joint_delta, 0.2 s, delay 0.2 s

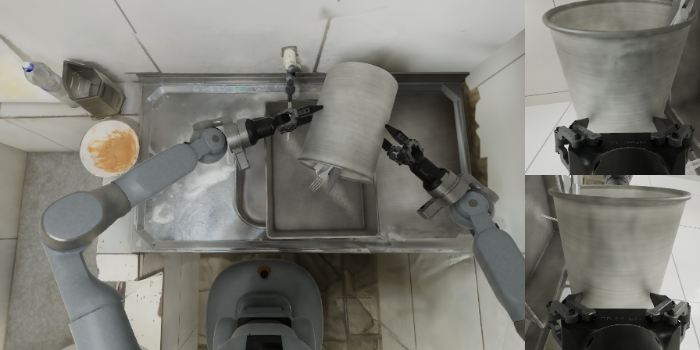R joints -24 11 -34 92 -32 29 32, 563 -288 633, 68 73 4, -12 6 99, 99. L joints 159 61 -89 -75 12 -19 -38, 609 -143 633, 26 -96 6, 12 -3 -99, 97. Camera 307 0 1423, 18 0 -98, 0 -100 0

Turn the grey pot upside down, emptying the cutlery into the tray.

R457571545412321489664494 L519556560566582572342496
